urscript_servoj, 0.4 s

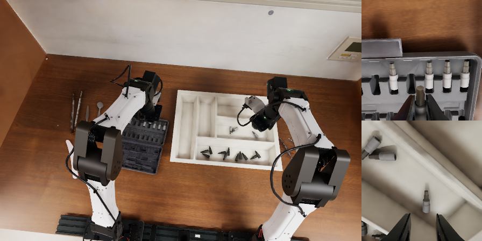R joints 0 120 98 -62 -1 -43, 428 -250 87, 9 2 -100, 66 -75 4, 24. L joints -10 120 95 -60 0 -3, 415 183 67, 6 -2 -100, -10 -99 1, 11. Camera 58 35 845, 43 3 -90, 10 -99 2
servoj([-0.0071, 2.0914, 1.7063, -1.0833, -0.0207, -0.7437]) # right
rq_move(188) # right
servoj([-0.1767, 2.0962, 1.6597, -1.0484, -0.0061, -0.0565]) # left
rq_move(225) # left

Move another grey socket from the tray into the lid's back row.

servoj([-0.0385, 2.1073, 1.6532, -1.0465, 0.0020, -0.7737]) # right
rq_move(191) # right
servoj([-0.1621, 2.1264, 1.6629, -1.0372, -0.0179, -0.0441]) # left
rq_move(242) # left
